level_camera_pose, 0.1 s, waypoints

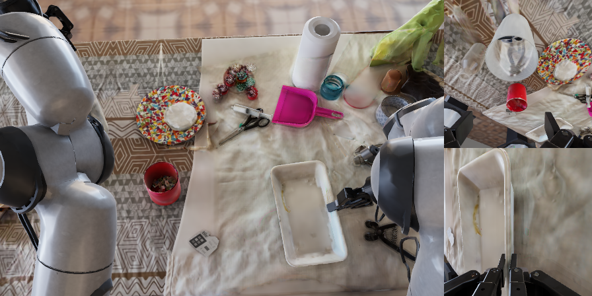R 289 1083 382, -70 71 -10, 71 70 9, 8. L -365 788 614, 36 88 -30, 65 -1 76, 88. Camera 1112, 0 89 45, 100 0 0
R572771345430571490571570509008 L409697404536588470565499576088

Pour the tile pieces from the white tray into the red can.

R574772348431571491571570510026
